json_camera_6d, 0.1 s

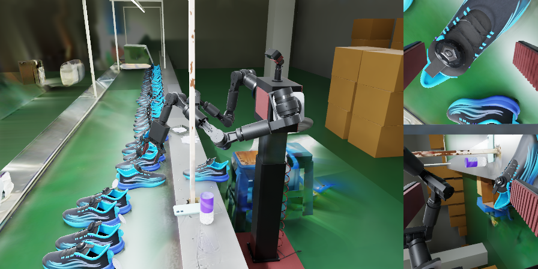R -33 -97 1906, 1 57 -82, 0 82 57, 84. L -284 131 1644, -36 87 34, 78 48 -41, 85. Camera 847, 0 -94 -34
{"right": {"position": [-0.033, -0.097, 1.906], "rotation": [-1.000, 0.005, -0.006, 0.000, 0.824, 0.566], "gripper": 0.084}, "left": {"position": [-0.284, 0.131, 1.644], "rotation": [0.518, -0.118, 0.847, 0.776, 0.482, -0.407], "gripper": 0.085}}

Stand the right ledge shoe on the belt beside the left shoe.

{"right": {"position": [-0.033, -0.097, 1.906], "rotation": [-1.000, 0.005, -0.006, 0.000, 0.824, 0.566], "gripper": 0.086}, "left": {"position": [-0.284, 0.132, 1.645], "rotation": [0.147, -0.312, 0.939, 0.921, 0.390, -0.014], "gripper": 0.085}}
